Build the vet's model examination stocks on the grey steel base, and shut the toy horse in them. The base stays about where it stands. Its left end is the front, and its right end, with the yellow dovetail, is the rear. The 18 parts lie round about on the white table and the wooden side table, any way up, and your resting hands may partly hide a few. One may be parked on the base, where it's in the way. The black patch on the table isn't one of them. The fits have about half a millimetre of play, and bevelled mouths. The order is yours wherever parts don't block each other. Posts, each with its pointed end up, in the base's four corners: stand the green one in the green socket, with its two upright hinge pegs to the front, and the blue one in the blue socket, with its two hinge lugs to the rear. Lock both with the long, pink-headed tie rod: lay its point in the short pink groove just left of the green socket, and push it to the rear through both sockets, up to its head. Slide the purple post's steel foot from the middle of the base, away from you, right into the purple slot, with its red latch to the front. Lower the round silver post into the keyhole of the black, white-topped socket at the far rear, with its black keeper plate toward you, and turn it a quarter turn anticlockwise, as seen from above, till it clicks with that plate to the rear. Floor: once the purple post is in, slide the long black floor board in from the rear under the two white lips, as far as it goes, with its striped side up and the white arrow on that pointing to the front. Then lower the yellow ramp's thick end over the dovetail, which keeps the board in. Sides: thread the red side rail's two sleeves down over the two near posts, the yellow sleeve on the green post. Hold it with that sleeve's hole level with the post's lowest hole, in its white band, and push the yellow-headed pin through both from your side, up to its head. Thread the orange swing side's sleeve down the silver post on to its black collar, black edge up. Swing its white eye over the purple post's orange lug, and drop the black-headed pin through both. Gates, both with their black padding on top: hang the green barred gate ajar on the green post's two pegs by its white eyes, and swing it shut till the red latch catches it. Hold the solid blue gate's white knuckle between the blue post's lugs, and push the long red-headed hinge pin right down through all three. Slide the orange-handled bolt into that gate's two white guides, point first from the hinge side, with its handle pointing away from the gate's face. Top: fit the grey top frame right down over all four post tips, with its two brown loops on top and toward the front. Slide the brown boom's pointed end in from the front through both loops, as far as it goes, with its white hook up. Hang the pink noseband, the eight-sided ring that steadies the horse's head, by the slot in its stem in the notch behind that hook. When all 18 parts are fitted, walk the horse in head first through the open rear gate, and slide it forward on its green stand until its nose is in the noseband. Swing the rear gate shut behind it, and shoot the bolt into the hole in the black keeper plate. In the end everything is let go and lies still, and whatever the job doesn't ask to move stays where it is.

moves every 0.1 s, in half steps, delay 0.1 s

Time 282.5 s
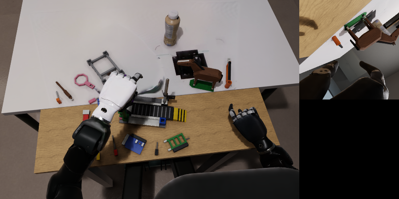C563 R576689333496539592418446519039e627683233 L485649334542568560524428565045e434685262

R508530525504506476500 L449466490504496474500
R506524523504504478500 L448470492504494478500
R506524529504504480500 L442472491506490478500e502516478
R509526537504504476500e480514525 L439470485506490476500e506520474
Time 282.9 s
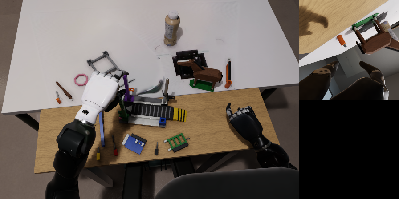C563 R578694337504536593411459520039e624685235 L476643332551559563510424564045e433687258

R507524535504504478500e478516522 L443474486506492478500
R507524539504504480500 L441478483506492478500
R509526545506502478500 L433478483508490477500
R506526547506500478500 L433480483508490479500e506518474
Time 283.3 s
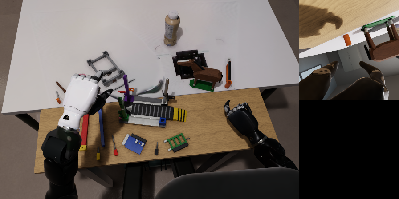C563 R581701345514532594405476522039e621686242 L464637328557546568493420560045e433690253

R506526553504500478494 L431486483508490479500e508520473
R505528561502498476494 L429484482510490477500
R505522559504498478500 L433490483508490481500
R503520562502496478500 L431498485508490481500
